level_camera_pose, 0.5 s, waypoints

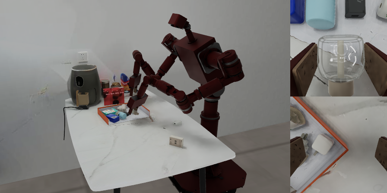R -91 721 2058, -15 99 5, 32 0 95, 74. L -87 774 1817, -35 89 29, 64 0 77, 45. Camera 841, 0 34 94, 100 0 0
R477680765485599505532500595074 L478693704465589529564500577045

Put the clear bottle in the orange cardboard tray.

L483689724472587541583500556035
